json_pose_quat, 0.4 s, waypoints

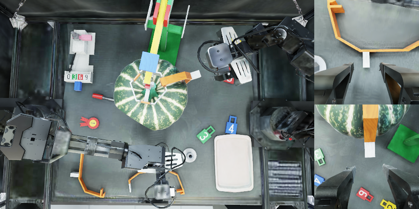R 161 -159 251, -15 48 -86, 95 32 1, 46. L -157 -15 53, -33 -4 -94, -13 99 1, 44. Camera 0 -2 853, 9 0 -100, 1 -100 0
{"right": {"position": [0.161, -0.159, 0.251], "rotation": [0.207, -0.562, -0.785, -0.157], "gripper": 0.046}, "left": {"position": [-0.157, -0.015, 0.053], "rotation": [0.167, 0.066, -0.984, 0.007], "gripper": 0.044}}

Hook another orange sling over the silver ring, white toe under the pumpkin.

{"right": {"position": [0.161, -0.158, 0.252], "rotation": [0.207, -0.561, -0.785, -0.159], "gripper": 0.047}, "left": {"position": [-0.162, -0.016, 0.041], "rotation": [0.175, 0.074, -0.982, 0.019], "gripper": 0.042}}
